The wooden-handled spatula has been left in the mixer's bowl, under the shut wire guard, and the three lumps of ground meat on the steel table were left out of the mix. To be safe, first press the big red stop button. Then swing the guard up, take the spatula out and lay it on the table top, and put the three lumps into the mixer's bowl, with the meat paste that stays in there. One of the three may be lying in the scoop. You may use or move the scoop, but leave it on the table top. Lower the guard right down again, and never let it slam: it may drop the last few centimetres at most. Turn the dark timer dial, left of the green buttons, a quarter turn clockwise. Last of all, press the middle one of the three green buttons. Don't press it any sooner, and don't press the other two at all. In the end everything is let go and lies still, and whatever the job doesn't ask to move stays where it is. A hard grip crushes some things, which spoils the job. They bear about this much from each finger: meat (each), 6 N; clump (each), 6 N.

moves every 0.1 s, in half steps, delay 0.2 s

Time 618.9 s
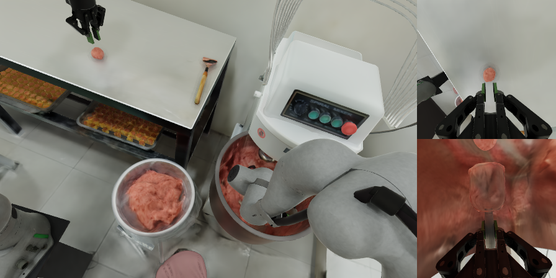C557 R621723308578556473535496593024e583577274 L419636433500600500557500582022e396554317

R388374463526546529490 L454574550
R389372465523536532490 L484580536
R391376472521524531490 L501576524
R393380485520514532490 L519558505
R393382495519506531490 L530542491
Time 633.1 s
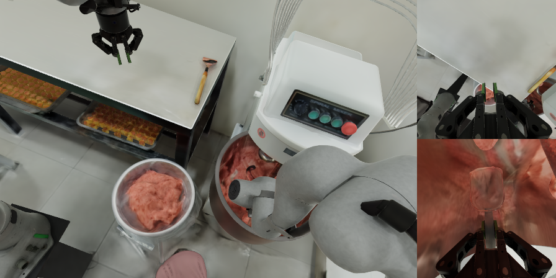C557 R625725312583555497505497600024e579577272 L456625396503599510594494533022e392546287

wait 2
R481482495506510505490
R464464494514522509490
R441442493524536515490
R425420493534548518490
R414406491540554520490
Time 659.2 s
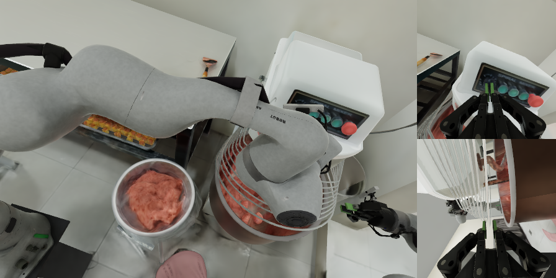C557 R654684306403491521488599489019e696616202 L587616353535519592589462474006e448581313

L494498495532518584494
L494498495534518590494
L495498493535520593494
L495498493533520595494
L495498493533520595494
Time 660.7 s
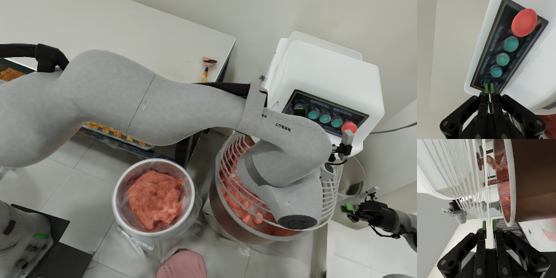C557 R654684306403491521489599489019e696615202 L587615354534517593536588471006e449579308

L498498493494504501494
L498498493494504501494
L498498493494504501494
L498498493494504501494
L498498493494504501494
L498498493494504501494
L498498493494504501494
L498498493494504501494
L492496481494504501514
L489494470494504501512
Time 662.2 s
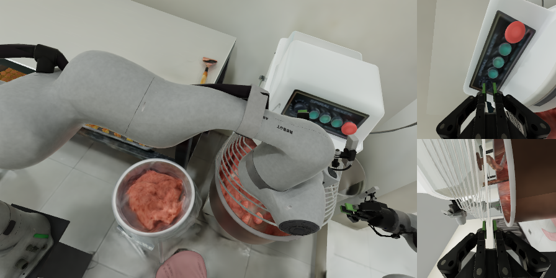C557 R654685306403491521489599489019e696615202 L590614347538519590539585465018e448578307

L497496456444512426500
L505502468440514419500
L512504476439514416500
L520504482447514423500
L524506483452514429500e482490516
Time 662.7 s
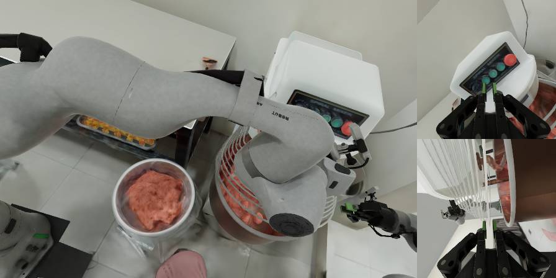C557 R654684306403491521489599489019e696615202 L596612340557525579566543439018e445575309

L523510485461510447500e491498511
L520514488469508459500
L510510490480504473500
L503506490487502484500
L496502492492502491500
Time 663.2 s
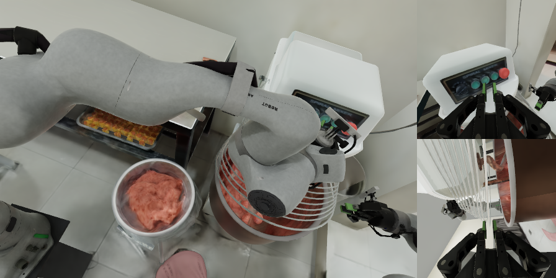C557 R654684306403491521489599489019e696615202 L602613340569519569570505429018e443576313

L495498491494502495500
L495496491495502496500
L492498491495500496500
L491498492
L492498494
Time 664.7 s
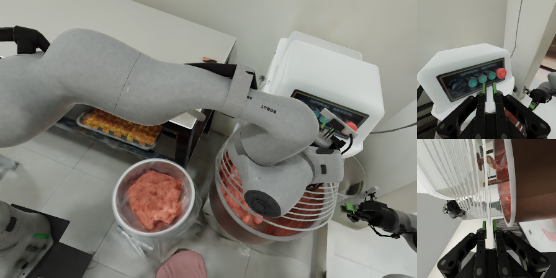C557 R654684306403491521489599489019e696615202 L602613338571519568569500428018e443575313

hold
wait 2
L502500501500500500482
L502500501500500500482
L502500501500500500483
hold
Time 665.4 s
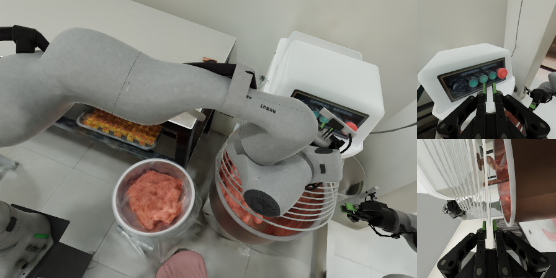C557 R654684306403491521489599489019e696615202 L602613339571519568569500428002e443575313

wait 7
L507502514
L511506527
L515508538
L520508542
L523510535
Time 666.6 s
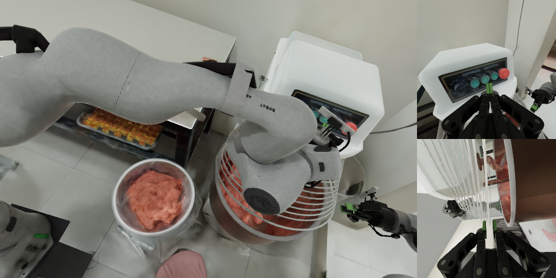C557 R654684306403491521489599489019e696615202 L601614342570519569570501429000e443576314

L526512529
L525514526
L527516524
L524514518
L522510511
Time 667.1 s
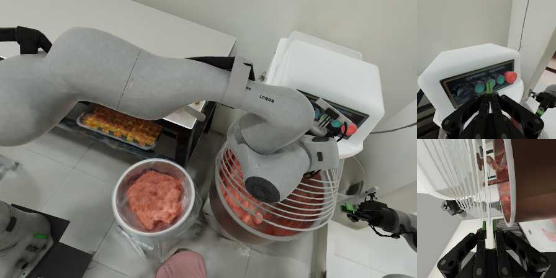C557 R654684306403491521489599489019e696615202 L602614347569519570571499430000e443577315

L521508507
L520506504
L520506504
L520506504
L519506505
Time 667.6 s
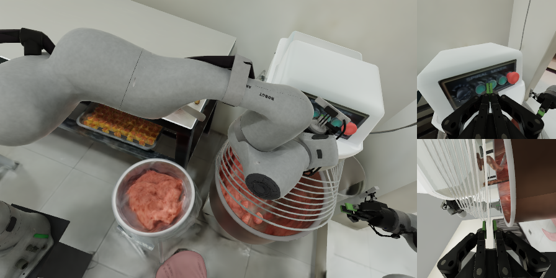C557 R654684306403491521489599489019e696615202 L603615348569520569571499430000e444578315

L516506506
L511506506
L505504507
L500502510
L495502512
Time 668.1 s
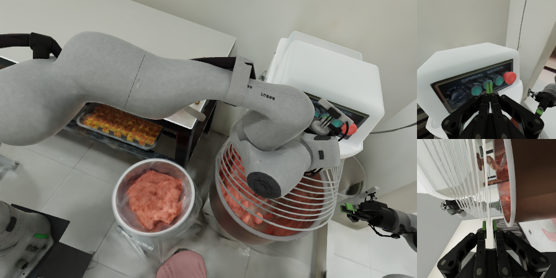C557 R654684306403491521489599489019e696615202 L605615347571520568569500428000e445580316

L495500512
L495500512
L495500512
L495500512
L495500512
L495500512
L489496494
L482494475
L473488444
L461482419
L449478404
L440474394
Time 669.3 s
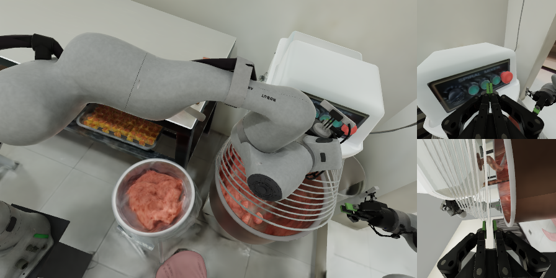C557 R654684306403491521488599489019e696615202 L606615343572520567568499427000e445579315

L437476407502494501500
L437480425500492500500
L444490454500492500500
L451496475500492500500
L456502487499490502500
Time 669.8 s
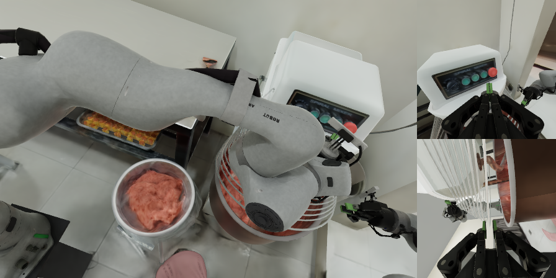C557 R654684306403491521488599489019e696615202 L603611328573519566567500426000e443575312

L459504493497490500500
L459504493497492500500
L461502491497492500500
L465498489
L472494490
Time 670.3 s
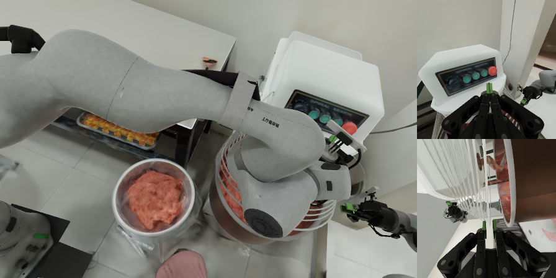C557 R654684306403491521488599489019e696615202 L601612328571520567569499427000e442573311

L480492489
L489494491
L498498496
hold
L506504502
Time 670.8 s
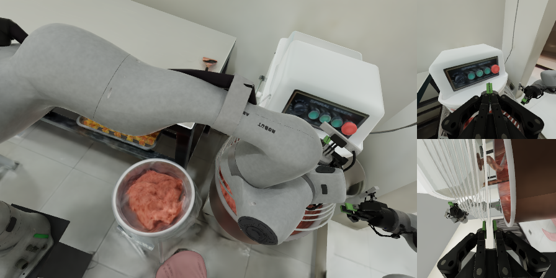C557 R654684306403491521488599489019e696615202 L597610327570519569570500429000e439570309

L507504501
L507504498
L507504498
L507504498
L507504498
L507504498
L507504498
L507502498
R500500500500500500540 L507500498500502500540
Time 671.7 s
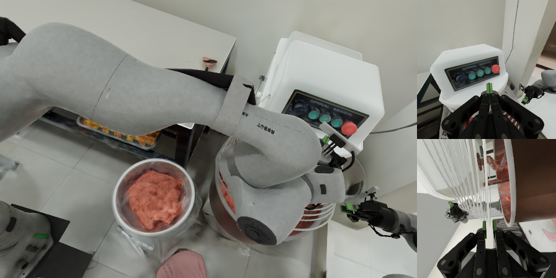C557 R654684306403491521488599489019e696615202 L596611327570519569570500429000e439569308

R500500500500500500540 L507498498500502500540
R500500500500500500539 L506496499500502500540
R500500500500500500526 L506496499500502500540
R500500500500500500513 L504498501500502500533
L503498500502502501521
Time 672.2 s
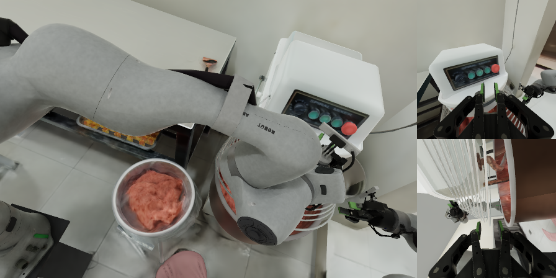C557 R654684306403491521488599489059e696615202 L597611327570520569570499429039e440570309

L503500500502500501509
hold
hold
hold
hold
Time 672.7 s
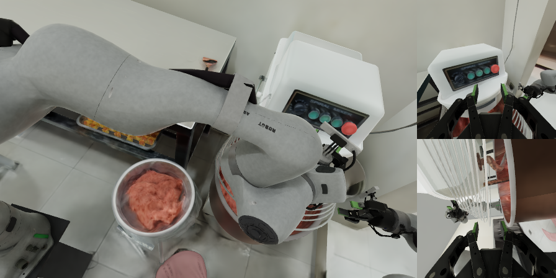C557 R654684306403491521488599489060e696615202 L597611327570520568570499428061e440570309

hold
hold
hold
hold
hold
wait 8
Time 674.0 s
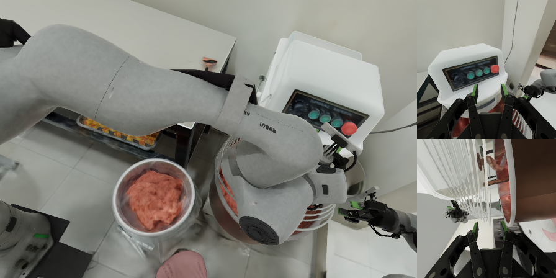C557 R654684306403491521488599489060e696615202 L597611327570520569570500429061e440570309

hold
hold
hold
hold
hold
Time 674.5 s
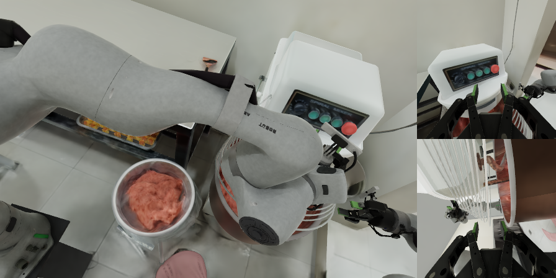C557 R654684306403491521488599489060e696615202 L597611327570520569570500429061e440570309

done
